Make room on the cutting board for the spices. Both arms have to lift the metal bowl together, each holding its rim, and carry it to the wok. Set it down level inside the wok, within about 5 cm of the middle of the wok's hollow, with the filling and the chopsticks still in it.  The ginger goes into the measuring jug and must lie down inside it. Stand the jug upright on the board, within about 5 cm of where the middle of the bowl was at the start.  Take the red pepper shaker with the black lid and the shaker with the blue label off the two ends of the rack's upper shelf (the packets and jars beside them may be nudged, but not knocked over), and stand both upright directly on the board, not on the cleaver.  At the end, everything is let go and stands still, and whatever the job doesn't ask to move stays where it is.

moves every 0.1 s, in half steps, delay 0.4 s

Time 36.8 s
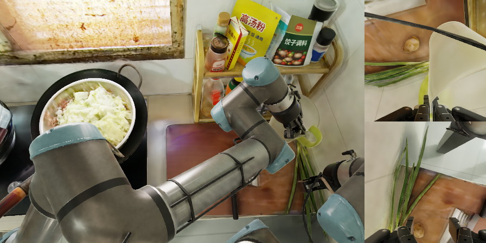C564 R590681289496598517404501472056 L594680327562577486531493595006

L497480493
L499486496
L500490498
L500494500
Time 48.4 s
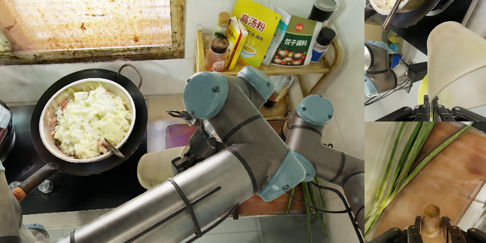C564 R582707321507600504411508455034 L495659282449574456565567537006

R498490502 L500500500499504506494
R500492502
R500492502
R500494502
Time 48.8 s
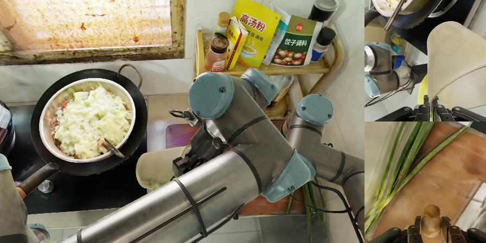C564 R582706321507600504411508455034 L495659282446572457563569536006

R502494502
R502496502
hold
hold
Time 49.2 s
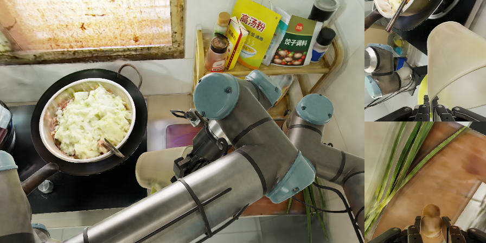C564 R581705321507600504411508455034 L495659282444571457562570535006

hold
hold
R496500497
R491502490497496504490
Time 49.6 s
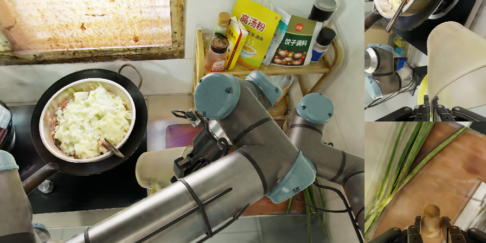C564 R582705321508600504411509455034 L495659282444571457562570534006

R481504481494490509490
R467506466491482517490
R453508452488474524490
R439508439486466532490
R425506426485460540490
R410502418486454546490
R398496410489450555490
R386486406494448562490
